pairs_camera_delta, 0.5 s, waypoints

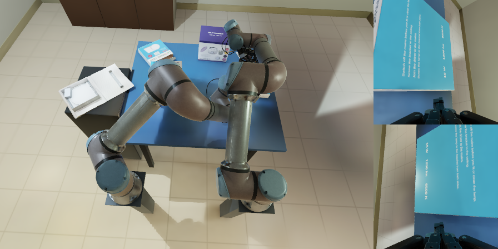R 428 -382 1283, 60 56 57, -78 26 57, 0. L 413 -177 1171, 73 9 67, 66 -32 -68, 0. Camera 986, 2 -49 -87

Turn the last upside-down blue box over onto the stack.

R: position x=-1 y=+10 z=+18 rotation rx=+0.2 ry=+0.0 rz=-0.3 grip=+1 | L: position x=-1 y=+9 z=+17 rotation rx=-0.2 ry=+0.1 rz=-0.2 grip=-1
